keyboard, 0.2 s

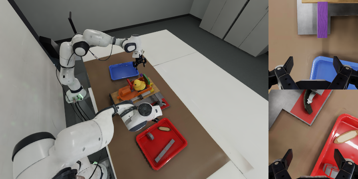R 118 812 352, 19 94 29, 85 -1 -53, 88. L 69 807 911, 16 97 -16, -90 8 -44, 87. Camera 951, 0 79 61, 100 0 0

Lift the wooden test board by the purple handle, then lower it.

-
